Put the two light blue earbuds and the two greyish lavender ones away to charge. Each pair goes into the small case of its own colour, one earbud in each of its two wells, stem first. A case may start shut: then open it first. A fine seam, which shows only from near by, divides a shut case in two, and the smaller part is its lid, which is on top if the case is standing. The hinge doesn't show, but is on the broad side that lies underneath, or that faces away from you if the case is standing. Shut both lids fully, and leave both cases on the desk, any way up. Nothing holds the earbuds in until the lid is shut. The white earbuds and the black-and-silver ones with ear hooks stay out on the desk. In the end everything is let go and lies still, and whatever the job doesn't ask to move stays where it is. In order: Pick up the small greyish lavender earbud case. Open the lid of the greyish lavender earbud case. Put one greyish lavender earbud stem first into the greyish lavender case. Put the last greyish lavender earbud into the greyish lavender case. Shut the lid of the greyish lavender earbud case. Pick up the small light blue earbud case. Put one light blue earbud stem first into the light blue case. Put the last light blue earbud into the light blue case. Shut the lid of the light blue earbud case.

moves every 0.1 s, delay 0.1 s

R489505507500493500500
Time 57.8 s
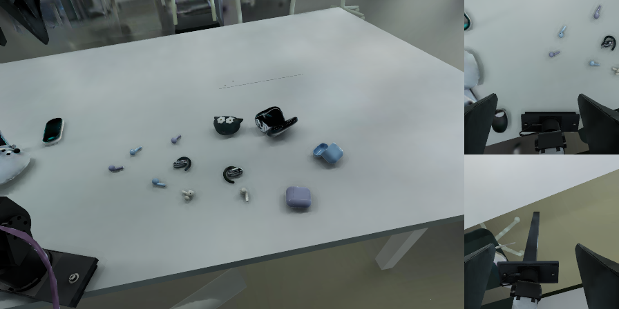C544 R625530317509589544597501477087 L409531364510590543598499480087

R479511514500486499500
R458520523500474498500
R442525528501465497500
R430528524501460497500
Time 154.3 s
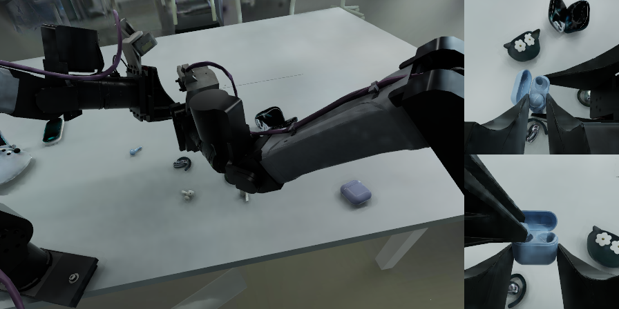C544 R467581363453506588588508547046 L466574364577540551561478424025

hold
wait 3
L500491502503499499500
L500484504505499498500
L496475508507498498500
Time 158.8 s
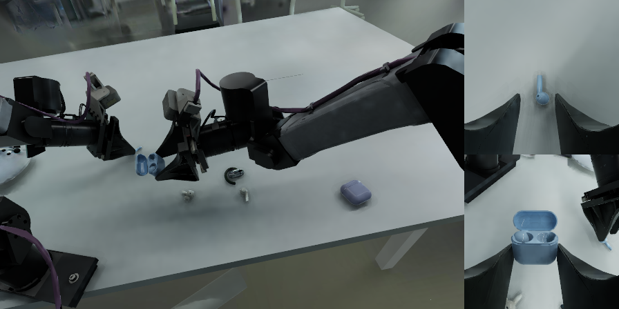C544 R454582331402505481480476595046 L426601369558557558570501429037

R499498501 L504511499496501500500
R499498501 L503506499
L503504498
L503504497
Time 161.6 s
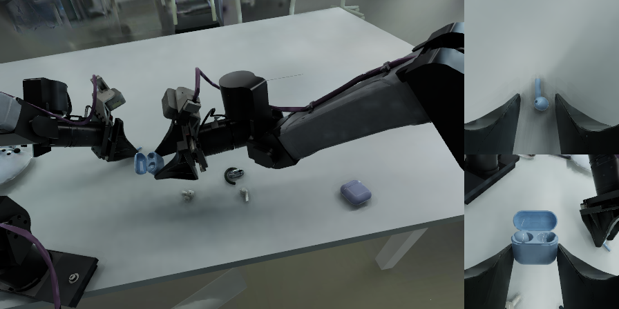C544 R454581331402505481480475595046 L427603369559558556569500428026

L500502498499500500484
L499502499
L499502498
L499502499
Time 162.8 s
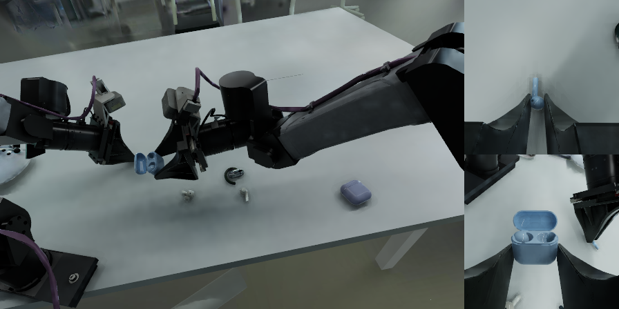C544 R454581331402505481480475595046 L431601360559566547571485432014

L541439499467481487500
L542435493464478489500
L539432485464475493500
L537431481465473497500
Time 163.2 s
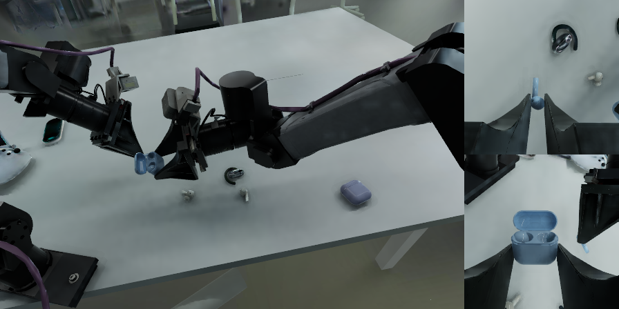C544 R454581331402505481480475595046 L443588349556581518580453462014

L531431476467472502500
L528431473469472505500
L522442478474474508500
L519454480476476510500
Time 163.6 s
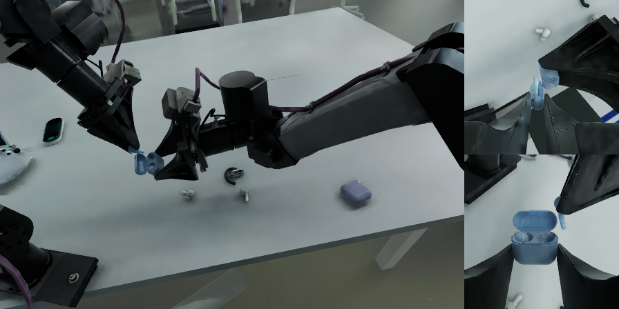C544 R454581331402505480479476595046 L449570333544589491590456504014

L515480493482483508500
L514498508490489505500
L511500514497494501500
L509494513503497498500
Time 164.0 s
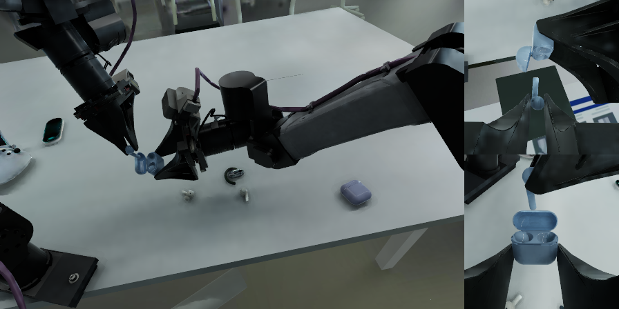C544 R454581331402505481480476595046 L451571328534591474593473526014

L508487512507499496500
L508485512508499495500
L508485512508500495500
L508485512508500495500
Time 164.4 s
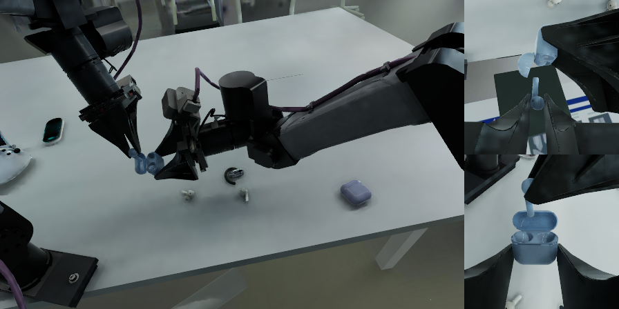C544 R454581331402505481480476595046 L452570329533591475593473527014

L506488509507500495500
L504492505505500496500
L502494503503500497500
L502496502
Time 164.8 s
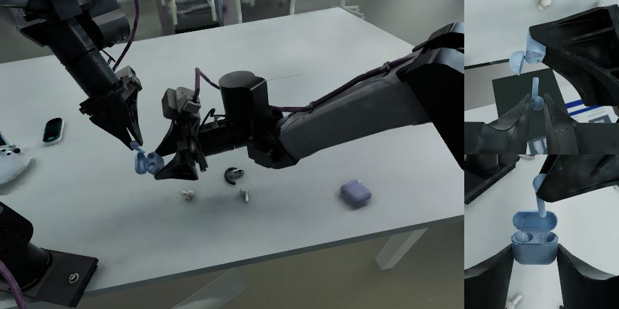C544 R454581331402505481480476595046 L453568331536591479592470526014

L502498501
L501498500
hold
hold
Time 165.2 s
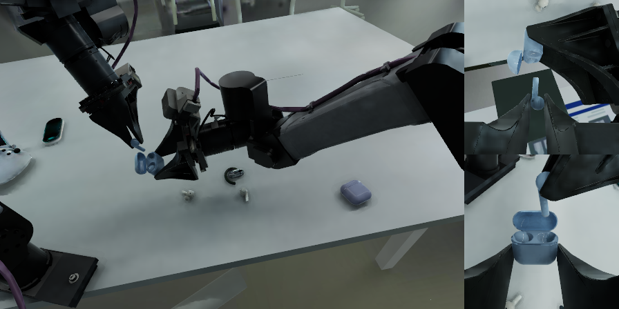C544 R454581331402505481480476595046 L453568331536591479592469525014

hold
hold
hold
L500505503497496502500
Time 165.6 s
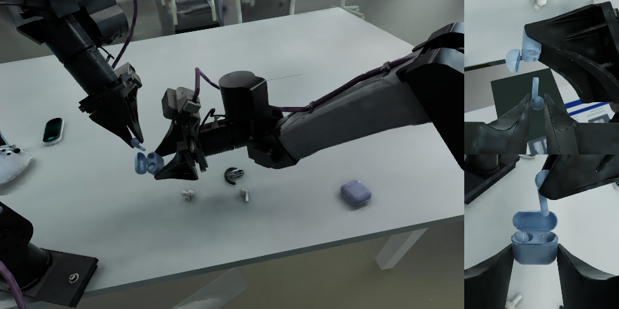C544 R454581331402505481480476595046 L453567331537591479591469526014

L500509505493493504500
L501514506491493505500
L501518506490495506500
L501520506490497506500
L502519506491498506500
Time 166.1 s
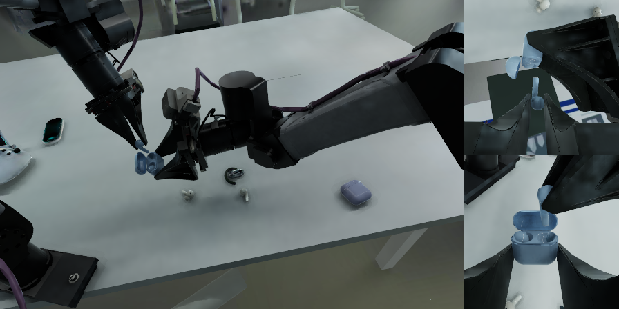C544 R454581331402505481480476595046 L454571332534590474591474531014

L502519505491498505500
L501519504491498505500
L500515503493498504500
L500510502495498503500
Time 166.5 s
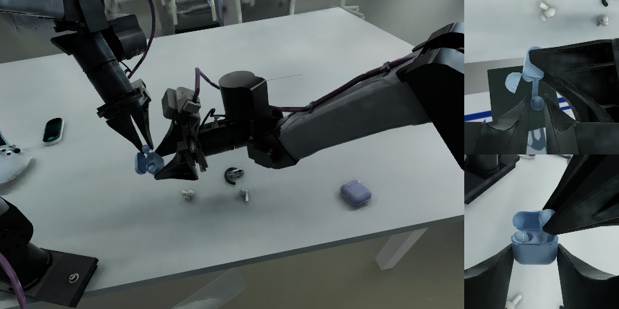C544 R454581331402505481480476595046 L454575334531590468592480533014

L499506501497498502500
L499506501497498502500
L499506501497498502500
L499506501497498502500
L499505501498499502500
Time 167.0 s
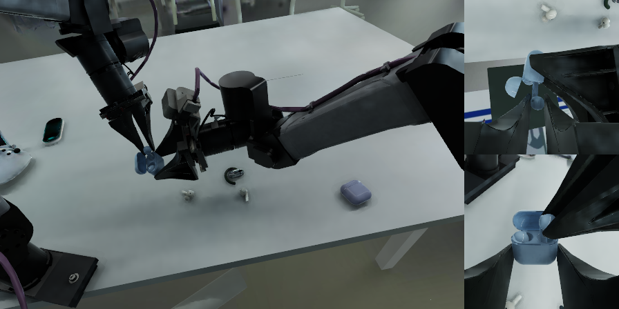C544 R454581331402505481480476595046 L455576334531589467592481534014

L499504500
L499502500
hold
hold
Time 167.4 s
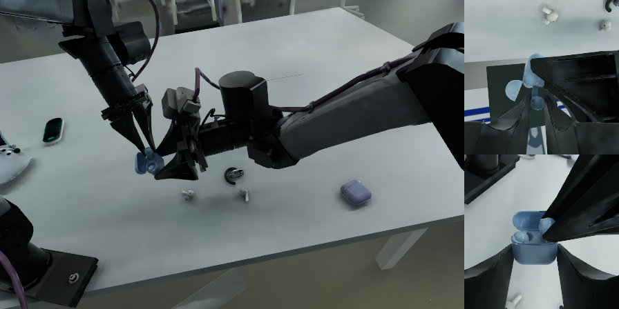C544 R454581331402505481480476595046 L455576334530589466592482535014

hold
L499501500500500501514
L499501500500500501510
L499501500500500501505
hold
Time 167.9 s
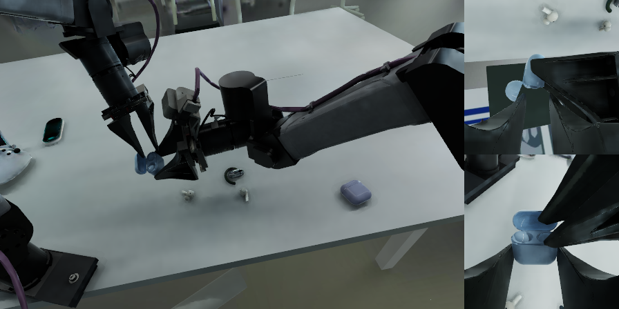C544 R454581331402505481480476595046 L455576334530589466592482535024

hold
hold
hold
L498493498503500498500
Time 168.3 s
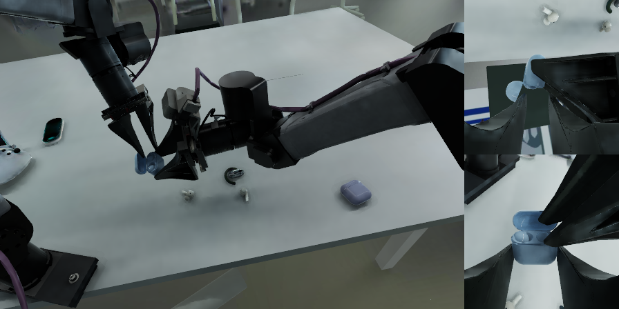C544 R454581331402505481480476595046 L454577334530589466592482535023

L497484497507499496500
L493477494511498494500
L488471490513497493500
L479483487509494496494
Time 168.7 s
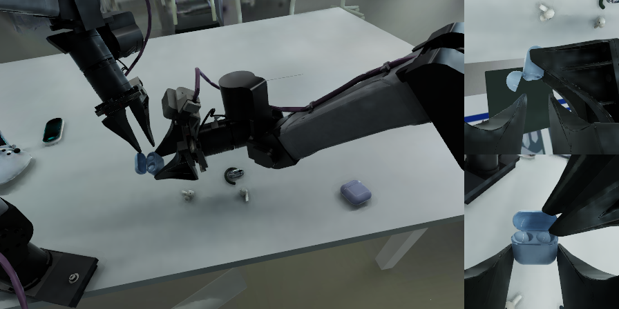C544 R454581331402505481480476595046 L453571334535591476590475534023

L473495486503491498494
L469506484499489500491
L470508483499489500494
L475512484496491501494
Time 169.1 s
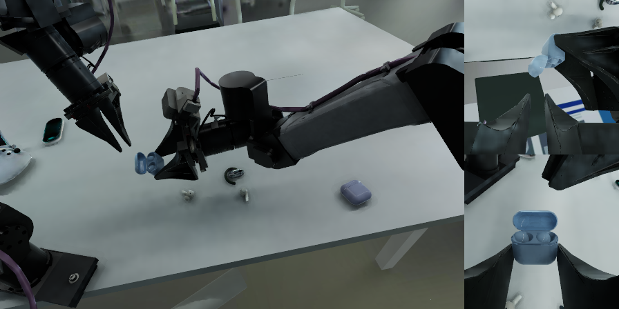C544 R454581331402505481480476595046 L444570331538591482585473546012

L479515487493492501500
L491521493487498503500
L501524499484503504500
L507527501482506504500
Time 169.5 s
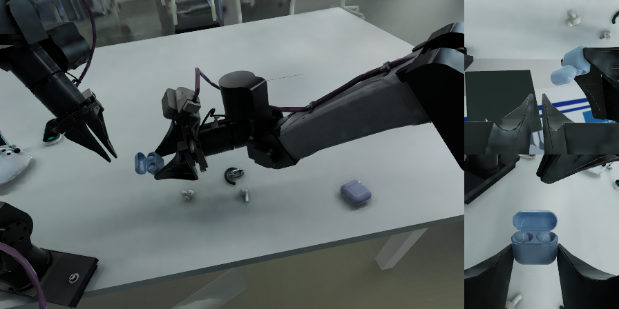C544 R454581331402505481480476595046 L439577329536589473582483555009

L509523504486507503500
L509517504490507502500
L508515503492506501500
L505508502496505500500
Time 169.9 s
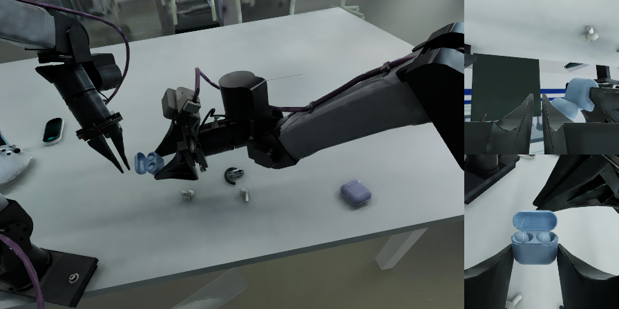C544 R454581331402505481480476595046 L441585330531585457584497554009

L504503500499504499500
L503499501502504498500
L503498500502503498500
L502499500502503498500
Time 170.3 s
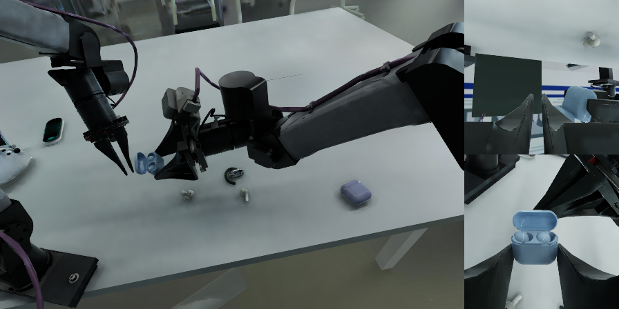C544 R454581331402505481480476595046 L442586331530584455585499553009

L502499499502503498500
L502498500501503498500
L502498499
L501498500
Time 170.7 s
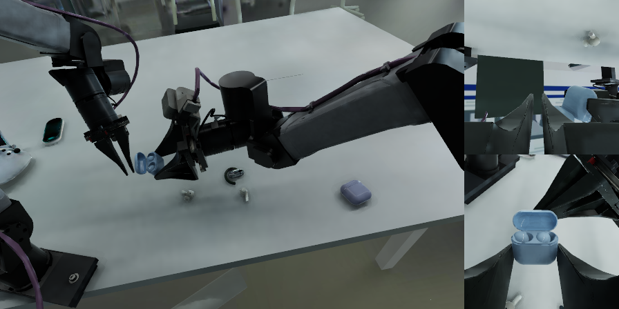C544 R454581331402505481480476595046 L442586331530584455586497551009

hold
hold
hold
L503496499502501499500
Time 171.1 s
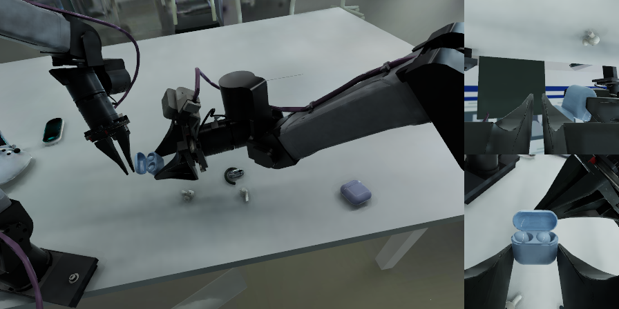C544 R454581331402505481480476595046 L442586331530584455586496550009

L506493499504502499500
L509489499506504498500
L510485500509504497500
L510483500510504496500
L509483499510504496500
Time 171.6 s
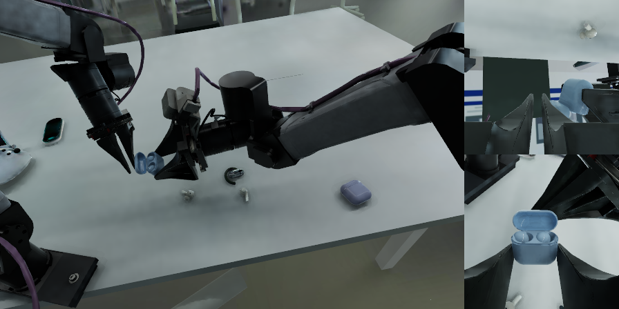C544 R454581331402505481480476595046 L445583330529586459589492545009

L510485500508504497500
L511487501507504497500
L513491502505504498500
L513493503504504498500
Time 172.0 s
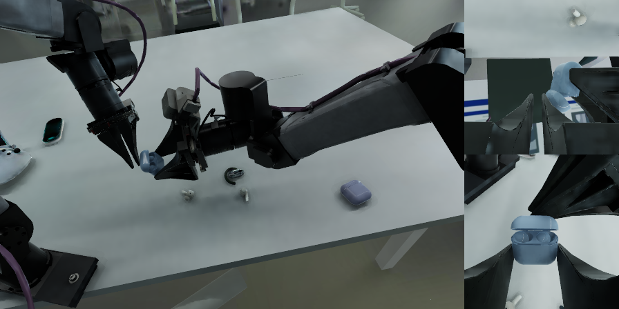C544 R454581331402505481480476595046 L448580330529588463591486538009

L512495503503504498500
L511497503502503499500
L508499502
L507499501
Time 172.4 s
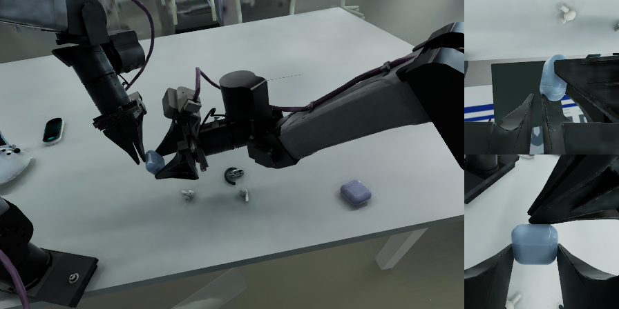C544 R455581332402505481481476595046 L451578331528589465593484533008

L505499500
R499500498 L505499500
L505499500
L505499500
L504499500
L504499500
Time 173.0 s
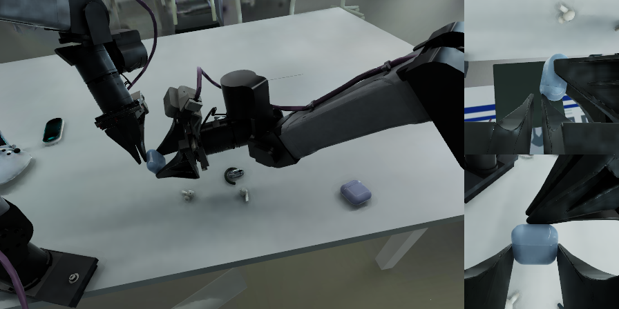C544 R455581332402505481481476595046 L451578331527589464593485533008

L504499500
L503499500
L503499500
L503499500
L503499500
L503499500
L503499500
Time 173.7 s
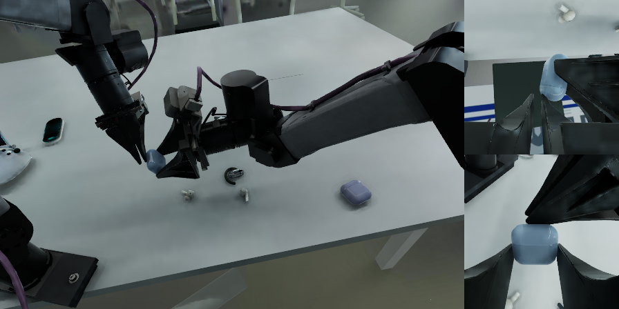C544 R455581332402505481481476595046 L451578331527589464593486533007

L503499500
L503499500
L502499499
L501495498501499497500
L499491497503499497500
L497482496508498494500
L495473494513498492500
L490462499518495489500
L480462504521493493500
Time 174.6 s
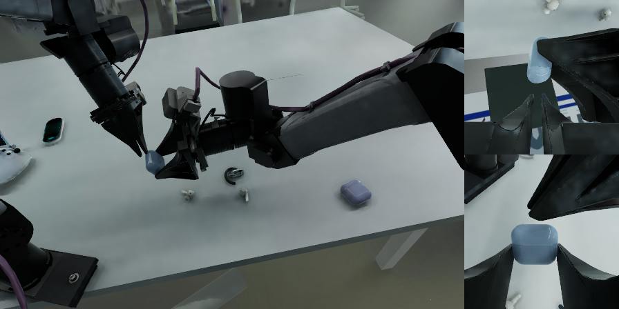C544 R454581330402505480480476595045 L454569330539588474589470534008

R504500505 L475471507520493497500
R505500507 L474478508518493500500
R504500506 L478490506513495503500
R503500504 L481498505508497505500
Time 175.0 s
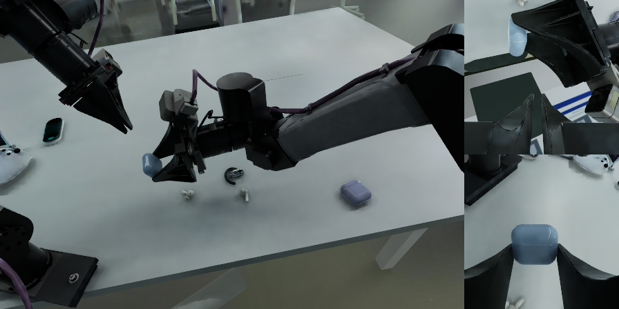C544 R453581330402505480480476595045 L451558332549587492583456534008

R507495513498504498490 L484504504506498507500
R512490522496508496490 L484505504505499507500
R519482532494514493490 L484505504505499507500
R523469539494518493490 L484506504505499507500
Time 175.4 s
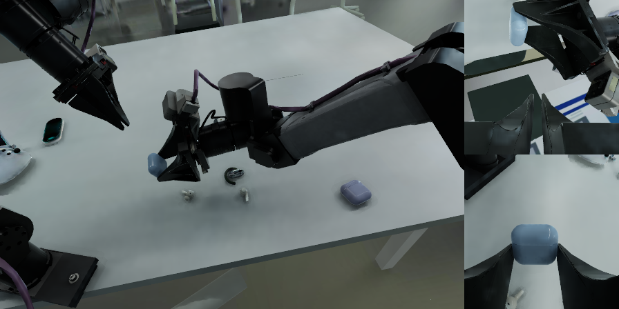C544 R456585334402511485483483597045 L451558332550587493582456535008

R530459542494521492490 L485506503505500507500
R535458543494523490490 L487506502504500507500
R545474543491525486490 L490506501503500506500
R552490542489527483490 L493505501501500504500
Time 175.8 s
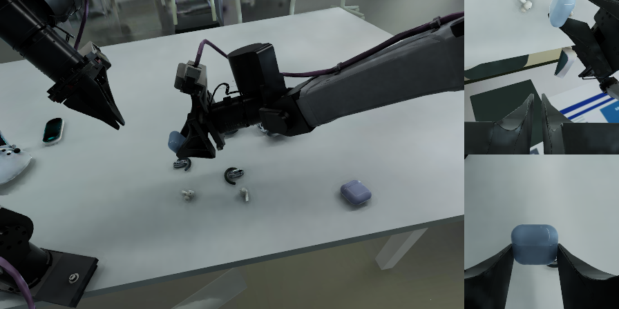C544 R468580347404527505504494600045 L448558333546589497584458534008

R560501538488528480490 L496504500
R565504533488528479490 L498503499
R568500525490526479490 L500502499
R570497520491525479490 L500502499
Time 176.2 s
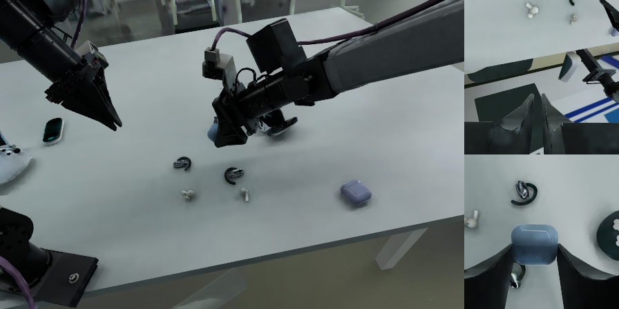C544 R489588356420556522531507595045 L447559333544590498585459533008

R572494513492524479490 L500502498
R573494507492523479490 L501502498
R574491501492521479490 L501501499
R575491495492520478490 L501500499
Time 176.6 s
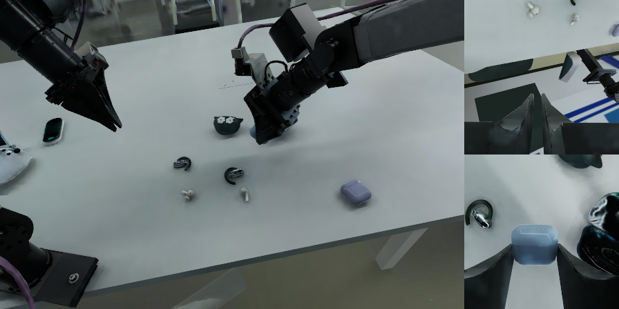C544 R513591357444578528554508584045 L447559333544590498585459534008

R574489490492518478490
R573487487493517478490
R563494487493514480490
R553503488493512482490
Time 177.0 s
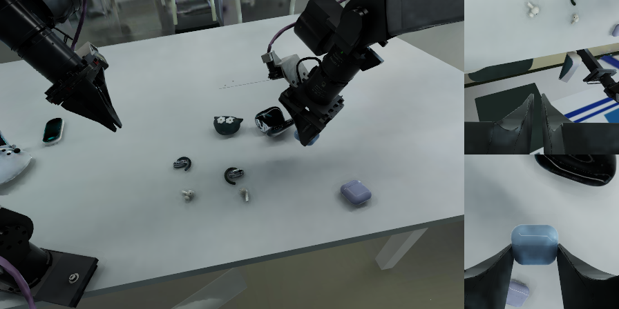C544 R536590352471593524568503573045 L447559333544590497585459534008

R534516491493508487490
R519525494492505490490
R511532493491503493490
R508538493490502493490
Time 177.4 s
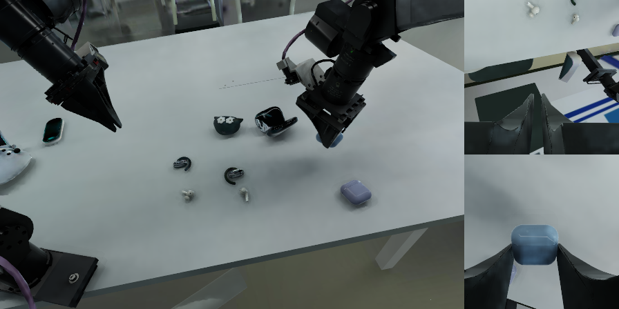C544 R543595350482597519572500570045 L447559333544590497585459534008

R505528496493502495490
R504517498496502497490
R502507500498502499490
R501502500
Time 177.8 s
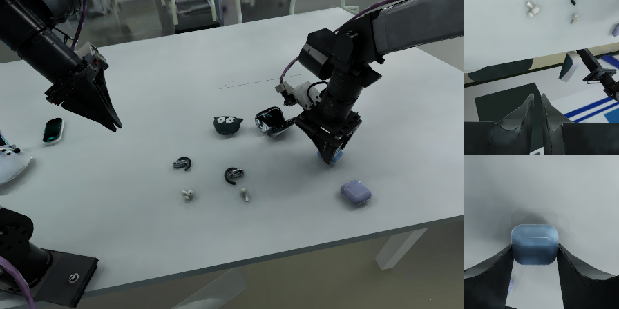C544 R544603349486598513572501569045 L447559333544590497585459534008

R501502500
R501502500
R501502500
R501502500
R501502501
R502502500
R502502499
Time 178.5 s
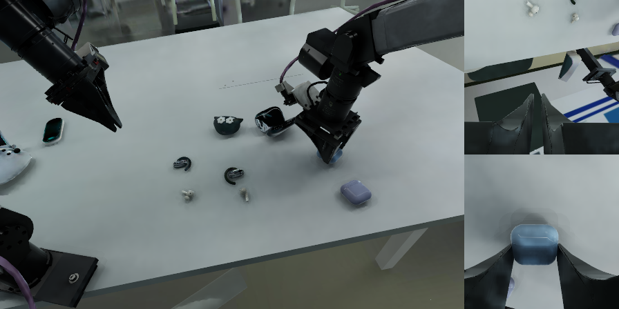C544 R544603350486598513573501568046 L447559333544590497585459534008

R501501499
hold
hold
hold
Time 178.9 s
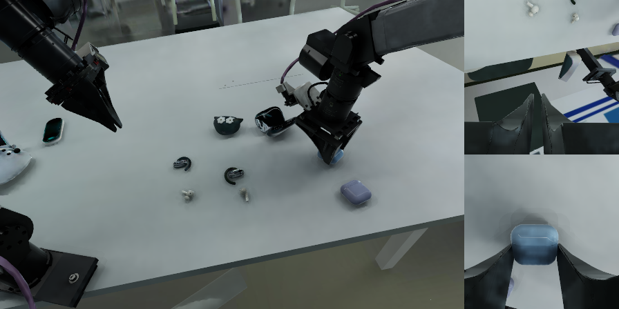C544 R545603349486598513573501568046 L447559333544590497585459534008

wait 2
R500500500500500500530
R500500500500500500530
R500500500500500499522
hold
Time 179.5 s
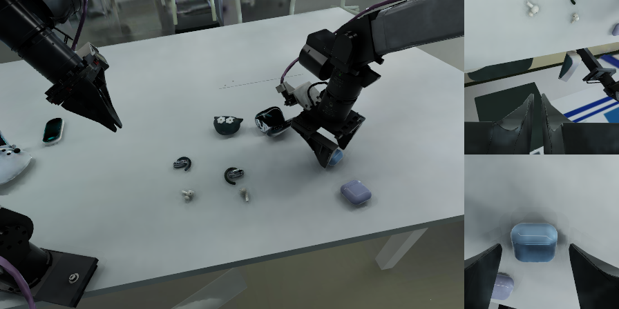C544 R545603349486598513573501568074 L447559333544590497585459534008

hold
R500502499
R500502499
R500492499501500501500
R500482499503500502500
R500469498506500504500
R500456498509500505500
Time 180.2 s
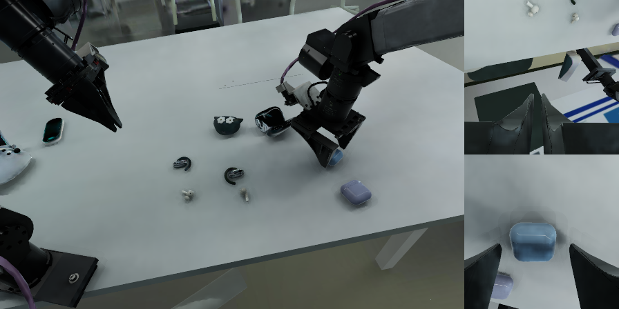C544 R545602350487598513573501568074 L447559333544590497585459534008

R505440491513500509500
R509432484516499513500
R511441480515499513500
R511453479513499512500
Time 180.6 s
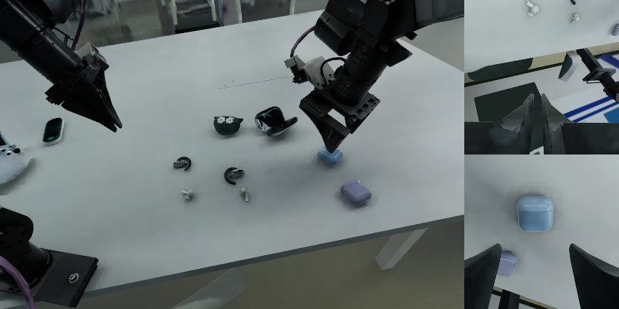C544 R547584347478593528574497567074 L447559333544590497585459534008

R507476484507499508500
R504491487502498504500
R502497492500498503500
R502497494
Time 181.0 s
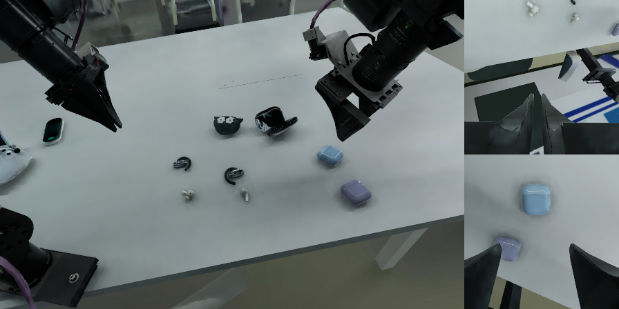C544 R548579344473590533574497567074 L447559333544590497585459534008

R502497494
R502497494
R500495496
R499493499
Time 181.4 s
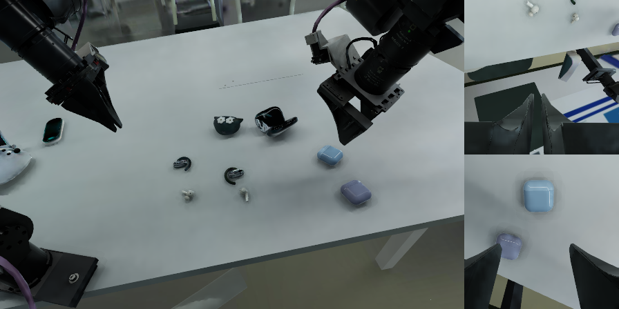C544 R548580343472590532574499568074 L447559333544590497585459534008

R500494500
hold
hold
R500502500
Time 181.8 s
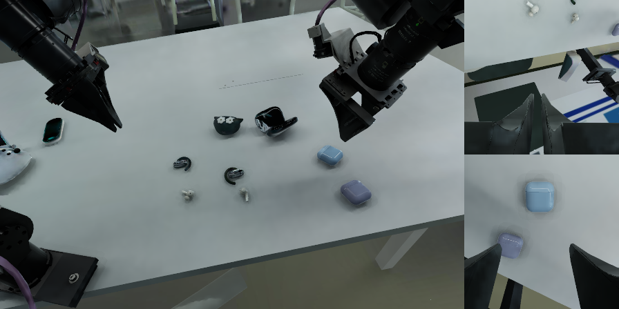C544 R548578343471590534573499568074 L447559333544590497585459534008

hold
hold
L500500500501500500540
L500500500501500500540
L500500500500500500540
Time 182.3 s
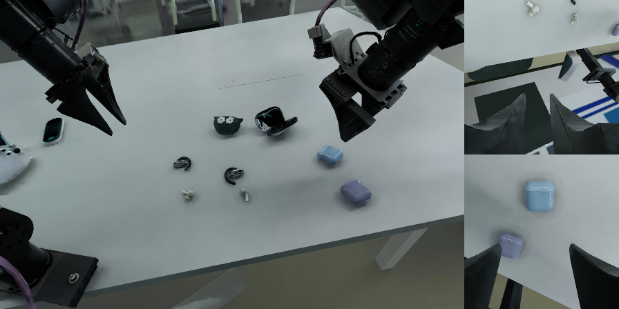C544 R548578343471590533573499568074 L447559333544590497585459534047

L500500501501500500523
L500500501501500500514
hold
hold
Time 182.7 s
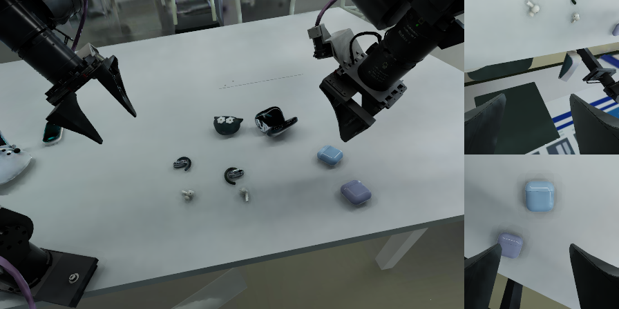C544 R548578343471590533573499568074 L447559333544590497585459534069

hold
hold
hold
hold
hold
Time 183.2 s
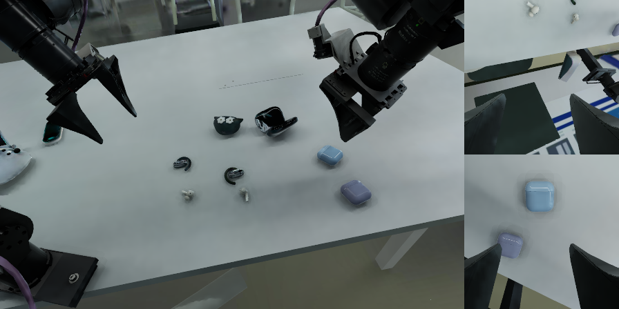C544 R548578343471590533573499568074 L447559333544590497585459534069

hold
hold
hold
hold
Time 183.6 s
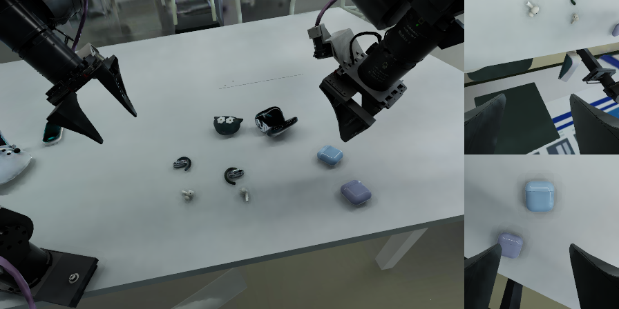C544 R548578343471590533573499568074 L447559333544590497585459534069

hold
hold
hold
hold
